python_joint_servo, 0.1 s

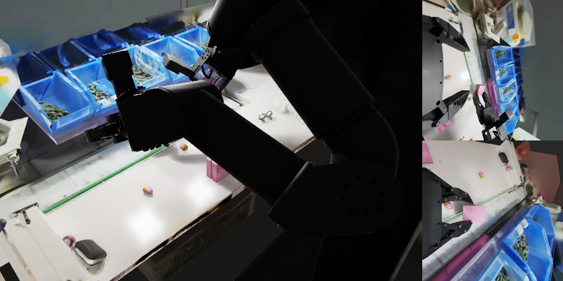R joints -40 -21 70 -107 -58 53 -21, 363 156 59, 30 60 -74, 88 -48 -4, 50. L joints 56 8 46 -160 23 48 -35, 264 333 211, 78 -21 -59, -27 -96 0, 108. Camera -351 632 692, 57 -53 -62, -69 -73 -1
right.servo_j([-0.702, -0.370, 1.220, -1.859, -1.021, 0.931, -0.359])
right.gripper.move(0.050)
left.servo_j([0.972, 0.135, 0.805, -2.798, 0.400, 0.839, -0.613])
left.gripper.move(0.108)

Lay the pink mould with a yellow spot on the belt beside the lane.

right.servo_j([-0.719, -0.365, 1.210, -1.818, -1.195, 0.914, -0.557])
right.gripper.move(0.037)
